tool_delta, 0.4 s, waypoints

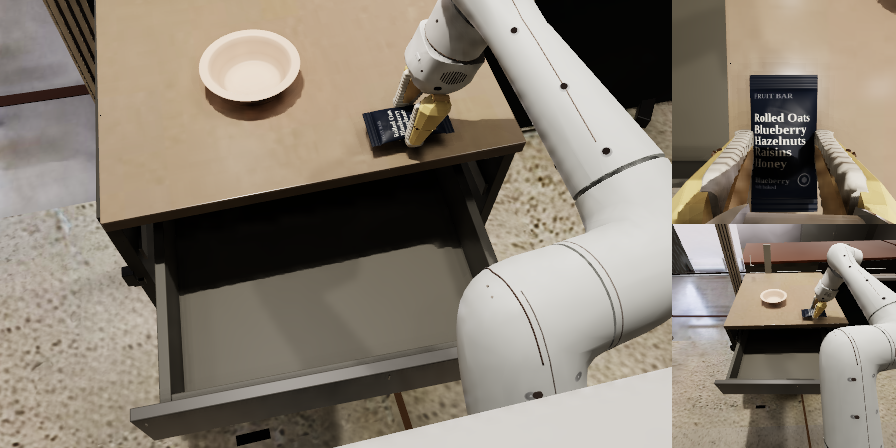R 104 656 583, -29 96 1, -21 -7 97, 56. Camera 688, 0 85 52, 100 0 0

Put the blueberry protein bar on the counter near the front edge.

R499505502499500500460
